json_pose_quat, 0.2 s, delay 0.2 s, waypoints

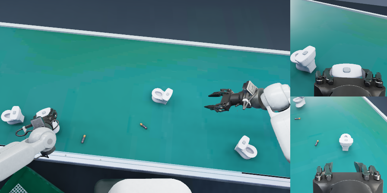R 512 -330 240, 27 58 -77, 91 -42 0, 58. L 516 437 113, 68 33 -65, 43 -90 -1, 70. Camera 62 -19 1262, 42 -3 -91, -2 -100 2
{"right": {"position": [0.512, -0.330, 0.240], "rotation": [0.184, -0.793, -0.504, -0.288], "gripper": 0.058}, "left": {"position": [0.516, 0.437, 0.113], "rotation": [0.097, -0.886, -0.200, -0.406], "gripper": 0.070}}

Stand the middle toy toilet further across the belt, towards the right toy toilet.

{"left": {"position": [0.518, 0.435, 0.121], "rotation": [0.092, -0.884, -0.198, -0.412], "gripper": 0.029}}
